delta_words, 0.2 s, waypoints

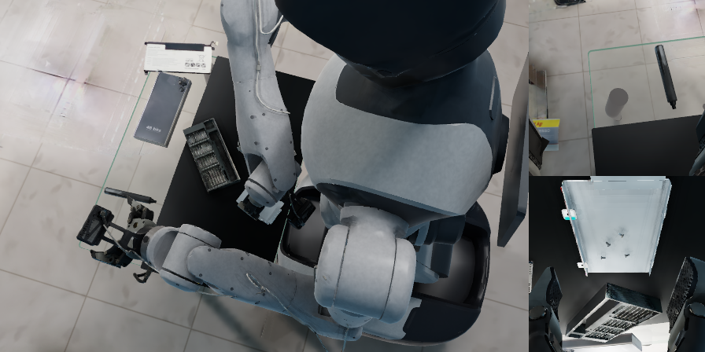R -12 1084 264, -11 99 8, -60 -1 -80, 92. L -314 913 158, -77 56 31, 38 1 92, 121. Camera 1128, 0 96 28, 100 0 0

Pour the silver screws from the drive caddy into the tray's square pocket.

R right 2 down 4 tipaway 1 ccw 1 open 1
